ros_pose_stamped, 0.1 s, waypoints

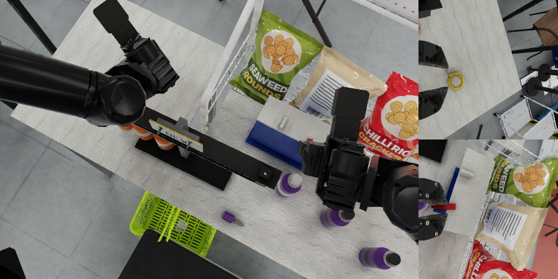R 482 -75 198, 40 11 -91, 28 -96 1, 16. L 500 362 171, 31 47 -83, 90 -43 10, 33. Camera 208 27 975, 23 12 -96, 46 -89 0
right_pose: {position: {x: 0.4817, y: -0.0747, z: 0.1979}, orientation: {x: -0.967, y: -0.142, z: -0.209, w: 0.025}}
right_gripper: {position: 0.0155}
left_pose: {position: {x: 0.4996, y: 0.3622, z: 0.1710}, orientation: {x: -0.800, y: -0.523, z: -0.270, w: 0.116}}
left_gripper: {position: 0.0327}

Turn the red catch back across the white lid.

right_pose: {position: {x: 0.4768, y: -0.0726, z: 0.1940}, orientation: {x: -0.978, y: -0.029, z: -0.207, w: 0.005}}
right_gripper: {position: 0.0144}
left_pose: {position: {x: 0.4997, y: 0.3621, z: 0.1712}, orientation: {x: -0.801, y: -0.522, z: -0.270, w: 0.116}}
left_gripper: {position: 0.0321}
